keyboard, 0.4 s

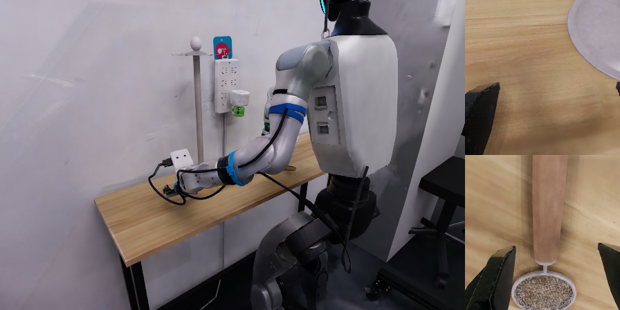R 134 388 857, 2 100 -1, -39 0 -92, 55. L -143 390 662, -34 53 78, 90 -5 43, 80. Camera 432, 0 40 91, 100 0 0

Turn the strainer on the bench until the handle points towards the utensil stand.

R> d3 f20 w2 e1 x1
